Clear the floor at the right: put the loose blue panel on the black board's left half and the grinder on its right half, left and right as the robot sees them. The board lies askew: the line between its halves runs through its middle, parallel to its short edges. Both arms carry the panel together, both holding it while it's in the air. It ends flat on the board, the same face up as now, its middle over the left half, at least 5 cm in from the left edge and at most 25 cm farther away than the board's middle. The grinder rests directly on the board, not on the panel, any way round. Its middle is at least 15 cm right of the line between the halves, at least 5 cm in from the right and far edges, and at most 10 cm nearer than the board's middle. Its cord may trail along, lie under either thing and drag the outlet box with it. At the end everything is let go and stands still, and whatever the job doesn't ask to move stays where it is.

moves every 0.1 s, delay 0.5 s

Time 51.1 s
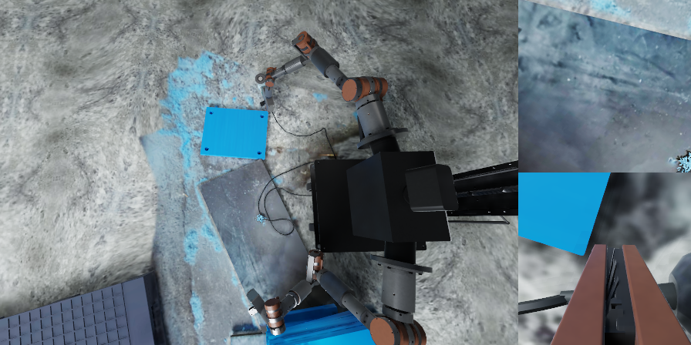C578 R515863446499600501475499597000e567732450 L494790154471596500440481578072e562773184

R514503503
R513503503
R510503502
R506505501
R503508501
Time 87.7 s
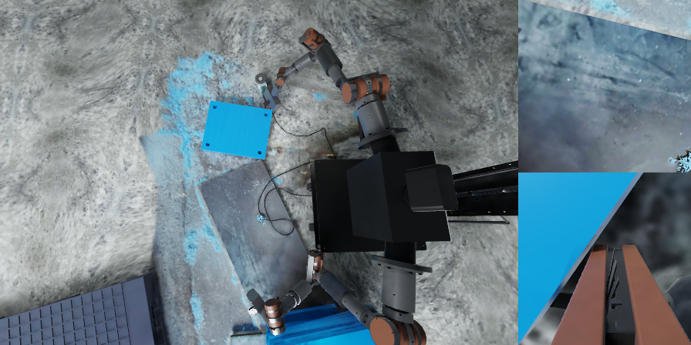C578 R515864446478598495457495590000e576730455 L494790154471596500440481578072e562773184

R499499487
R499499486
R499500486
R499500485
R498499488
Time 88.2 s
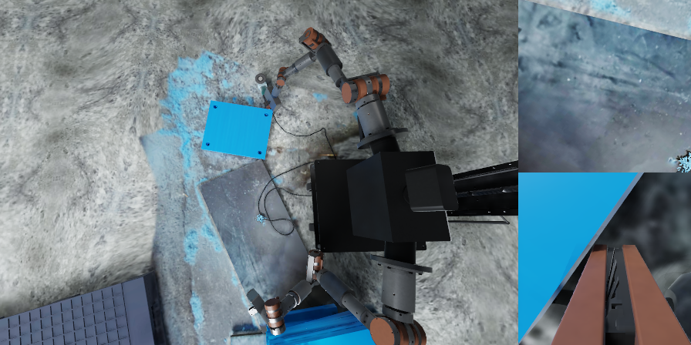C578 R516864446479598495457495590000e576730455 L494790154471596500440481578072e562773184

R499499487
R499500486
R499500486
R499499487
R499499487
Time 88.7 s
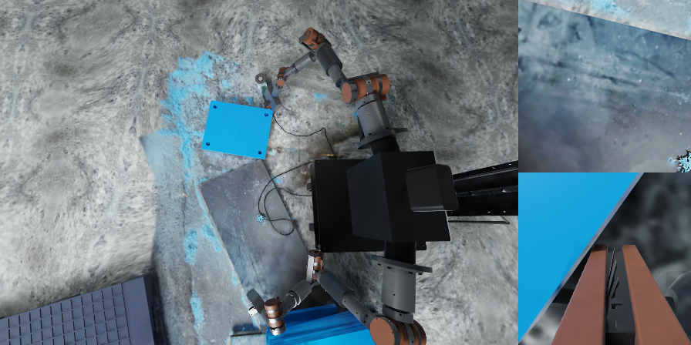C578 R516864446479598495456495590000e576729455 L494790154471596500440481578072e562773184

R499500487
R499501486
R499502486
R499503486
R499503486
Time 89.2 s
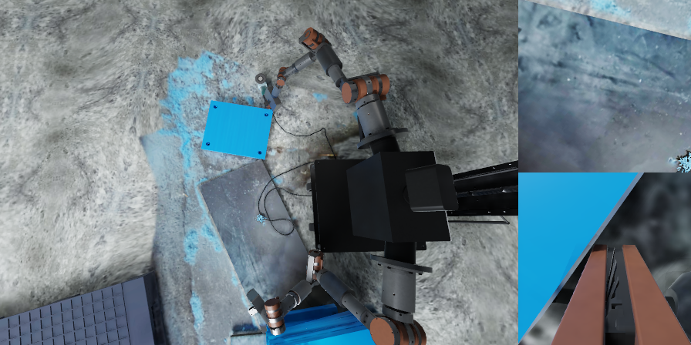C578 R516864446479598495457495590000e576730455 L494790154471596500440481578072e562773184

R499502490
R500500493
R501500497
R501500502
R500500507
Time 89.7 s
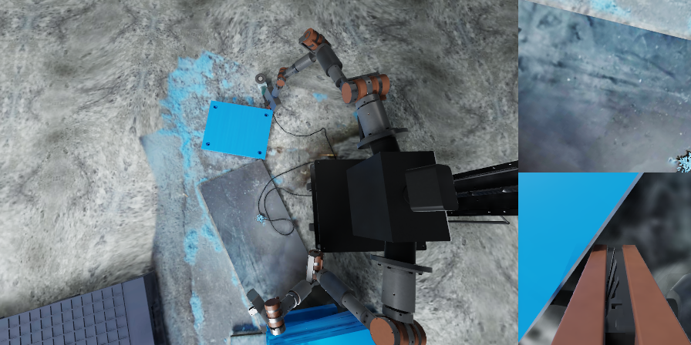C578 R516865446479598495456495590000e577730454 L494790154471596500440481578072e562773184

R499500509
R499500506
R499494504
R500489503
R500487504
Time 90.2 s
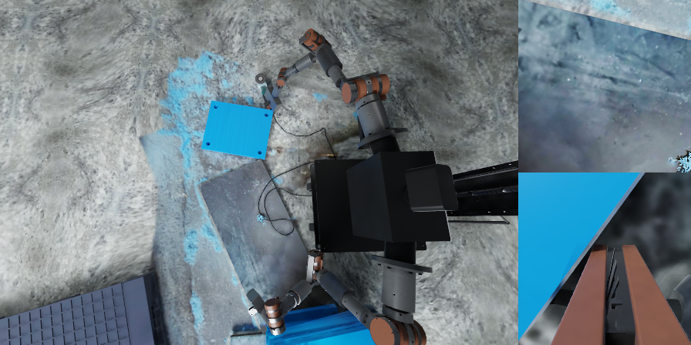C578 R516865446479597493456497590000e577731455 L494790154471596500440481578072e562773184

R500490503
R500489502
R500487500
R500487501
R500486501
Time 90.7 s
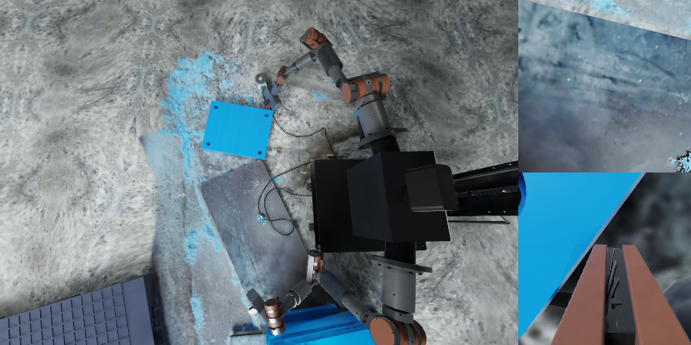C578 R514861446478597491456498590000e577729456 L494790154471596500440481578072e562773184

R500486501
R501486501
R501488501
R500494501
hold
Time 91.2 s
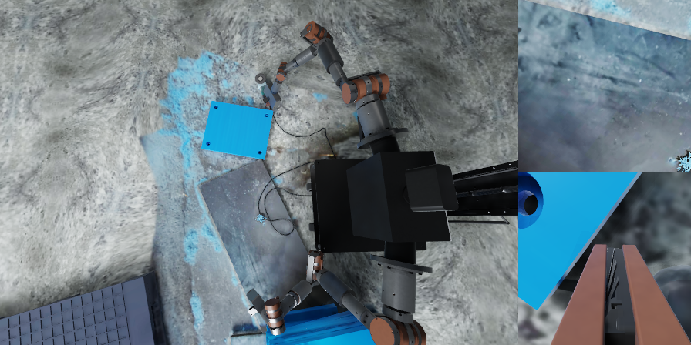C578 R514854446478597491456498590000e577722458 L494790154471596500440481578072e562773184

hold
hold
R501500495503497503540
R501500489507494506540
R502500486507492506540
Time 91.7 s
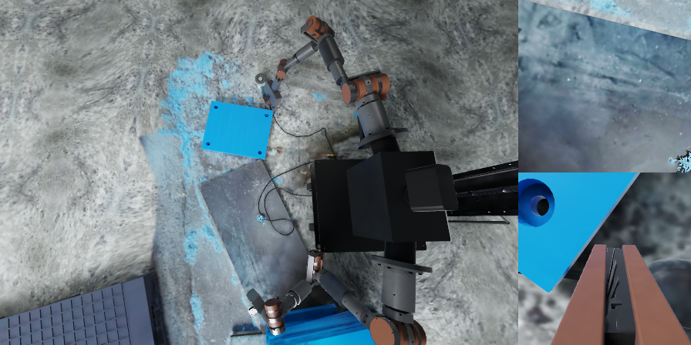C578 R514850447478597491456498590000e576716459 L494790154471596500440481578072e562773184

R500499486507492506532
R501500487507493506517
R499499487507492506500
R501499486507492506500
R501500486507491506500
R503501486507492505500
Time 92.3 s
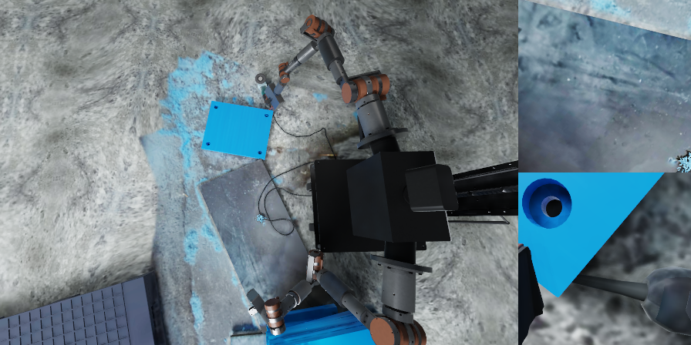C578 R516850443471596499449486585061e576715459 L494790154471596500440481578072e562773184

R502500486507493506500
R502500485507493506500
R503501486507493506500
R503501486506493506500
R504501485507492505500
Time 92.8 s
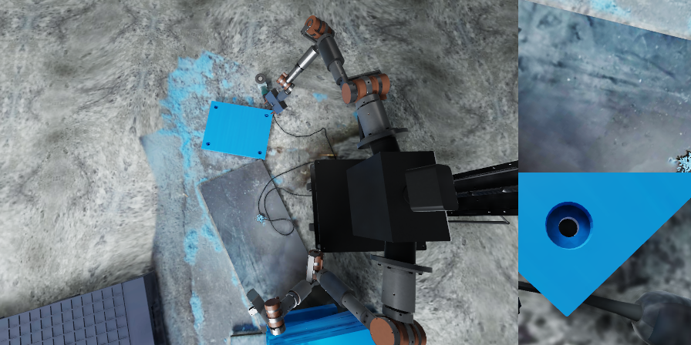C578 R515849435458591508440466572072e577718459 L494790154471596500440481578072e562773184

R504501486507493505500
R503501485506493506500
R503501485507493506500
R503501486507493505500
R502501485506493505500
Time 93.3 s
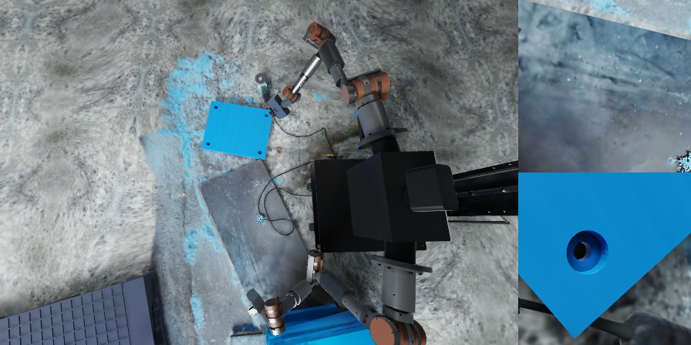C578 R516849429448584513436451559072e581725458 L494790154471596500440481578072e562773184

R503501486507493506500
R503501486507493506500
R503501485506493505500
R503501485507493505500
R503501486507493506500
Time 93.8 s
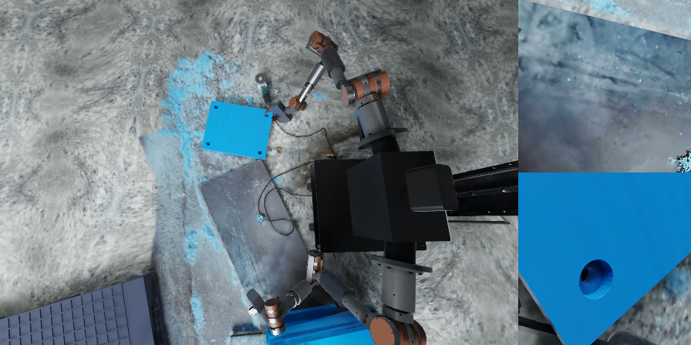C578 R517849421436575516435436540072e587736455 L494790154471596500440481578072e562773184

R503501486506493506500
R503501486507493506500
R503500486507494506500
R503506492503497503500
R502511498
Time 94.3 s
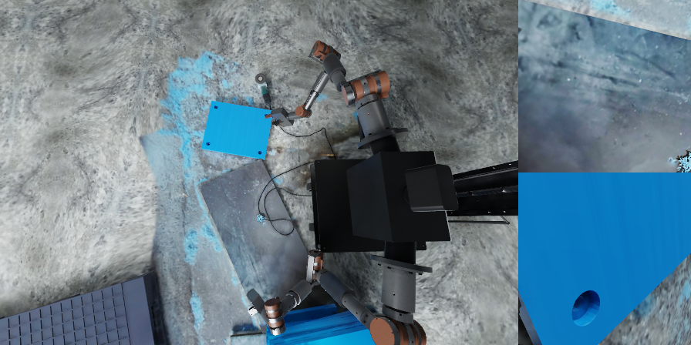C578 R517849413425564516439424522071e594745450 L494790154471596500440481578072e562773184

R500510499
R500509499
R500508500
R500507500
R500505500
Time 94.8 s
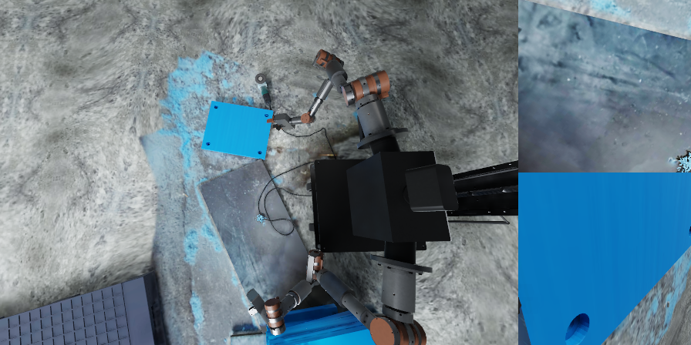C578 R518851408419557514444418510071e600752446 L494790154471596500440481578072e562773184

R500505500
R500505500
R500505500
R500505499
R500504499
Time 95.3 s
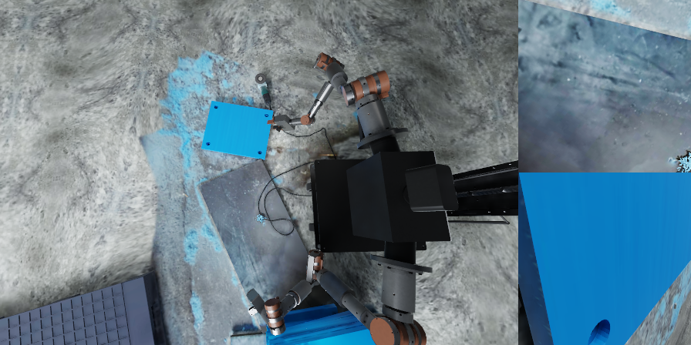C578 R519855408419557514443418510071e601755443 L494790154471596500440481578072e562773184

R500504500
R500503500
R500502500
R500503500
R499503500
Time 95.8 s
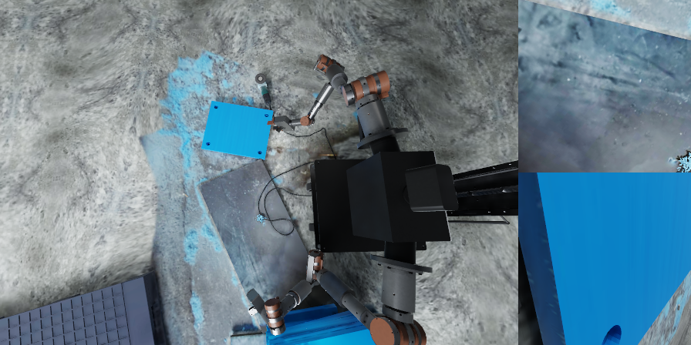C578 R519858408419557514443418509071e602757442 L494790154471596500440481578072e562773184

R499502500
R500502500
R500502500
R500502499
R500502500
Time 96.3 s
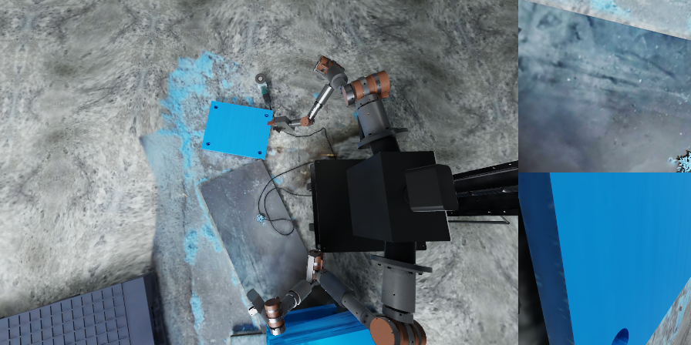C578 R519860408419557514443418509071e602758441 L494790154471596500440481578072e562773184

R500502500
R500502500
R500503500
R500502500
hold
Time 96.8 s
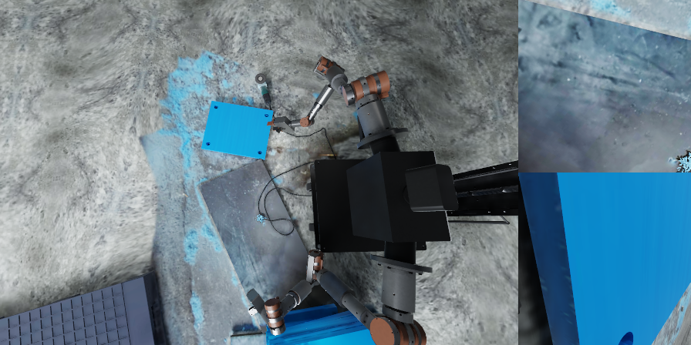C578 R519861408419557514443418509071e603758440 L494790154471596500440481578072e562773184

hold
hold
hold
R497503500
R496505500
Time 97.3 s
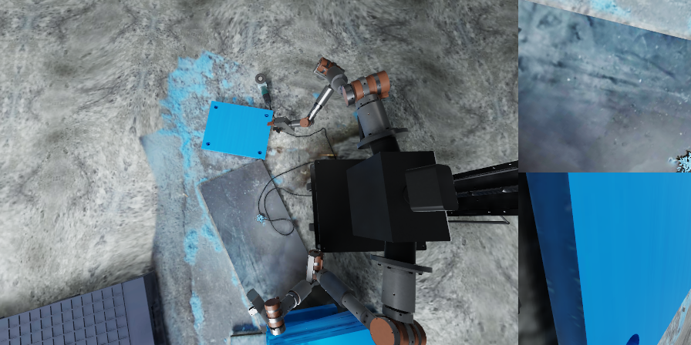C578 R519862408419557514443418510071e603759440 L494790154471596500440481578072e562773184

R496505501
R496505501
R496504500
R496503500
R497503500
R498503501
R498503501
R498502500
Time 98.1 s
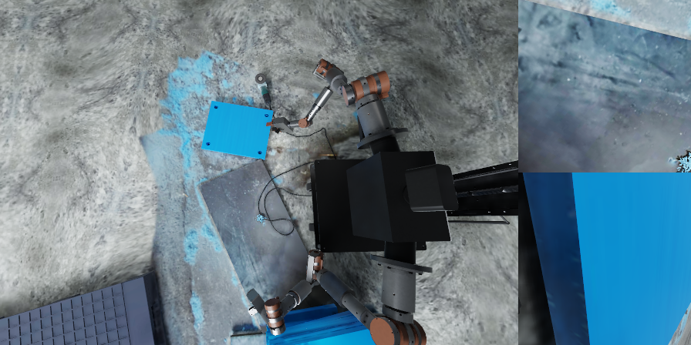C578 R517864409419557514443418509071e602761438 L494790154471596500440481578072e562773184

R497501500
R497501500
R498500500
R498500500
R498500501
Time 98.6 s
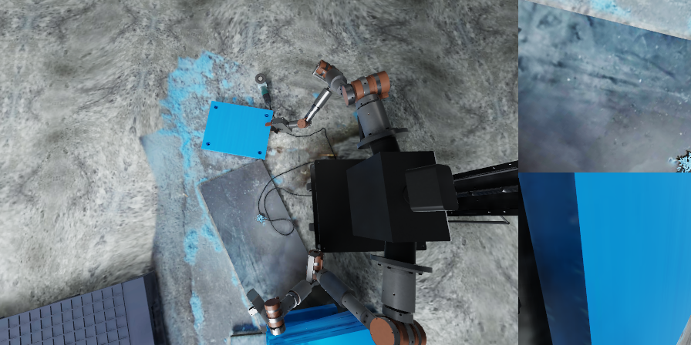C578 R516866409419557514443418510071e602762437 L494790154471596500440481578072e562773184

R497500501
R497501500
R498501500
R498500500
R498500501
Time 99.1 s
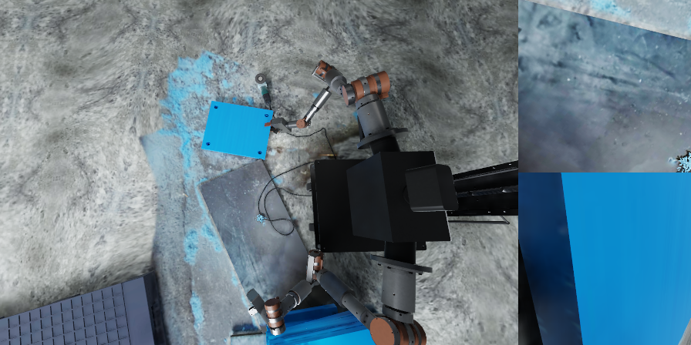C578 R515866409419557514443418510071e601762436 L494790154471596500440481578072e562773184

R498500501
R497500501
R498500500
hold
hold
